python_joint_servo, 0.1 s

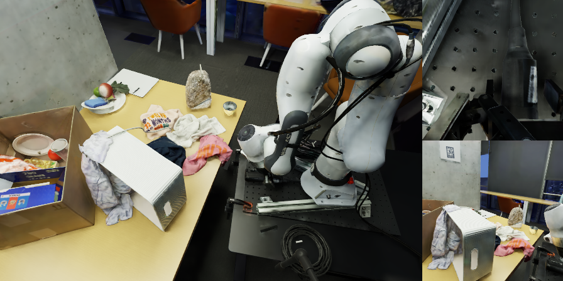R joints 0 11 0 -169 -7 153 1, 181 0 67, -45 -5 -89, -11 99 -1, 62. Camera 344 528 980, 13 -59 -79, -98 -22 0
arm.servo_j([0.006, 0.188, 0.005, -2.951, -0.116, 2.670, 0.023])
arm.gripper.move(0.062)

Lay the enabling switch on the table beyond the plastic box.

arm.servo_j([0.005, 0.184, 0.005, -2.950, -0.116, 2.666, 0.022])
arm.gripper.move(0.058)
